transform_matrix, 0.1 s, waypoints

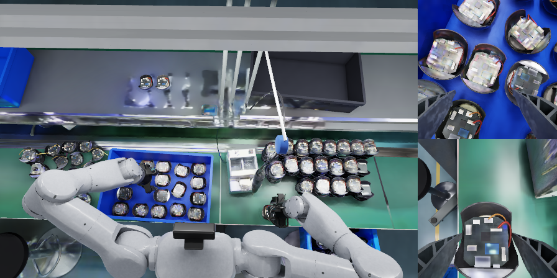R 155 -320 75, 1 27 -96, 100 -2 1, 65. L 286 245 63, 5 -25 -97, -93 -36 5, 78. Camera 71 -45 1254, 35 2 -94, 2 -100 -1
right matrix: 0.019 1.000 0.011 0.155 0.962 -0.021 0.272 -0.320 0.272 0.006 -0.962 0.075; gripper: 0.065
left matrix: 0.364 -0.930 0.047 0.286 -0.898 -0.364 -0.248 0.245 0.247 0.048 -0.968 0.063; gripper: 0.078

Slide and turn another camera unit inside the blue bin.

right matrix: 0.000 1.000 0.005 0.155 0.963 -0.001 0.271 -0.314 0.271 0.005 -0.963 0.076; gripper: 0.050
left matrix: 0.388 -0.921 0.041 0.283 -0.890 -0.386 -0.244 0.237 0.240 0.058 -0.969 0.063
